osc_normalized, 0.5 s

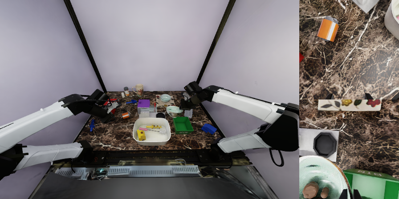R 268 -229 176, 37 26 -89, 7 -97 -25, 8. L 185 264 179, 36 -23 -90, -72 -68 -12, 37. Camera -170 14 643, 76 -1 -65, -1 -100 0

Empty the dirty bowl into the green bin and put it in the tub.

[-0.308, -0.186, -0.053, 0.021, 0.137, -0.118, 1.00, -0.018, 0.393, -0.062, -0.054, -0.064, 0.370, 0.21]
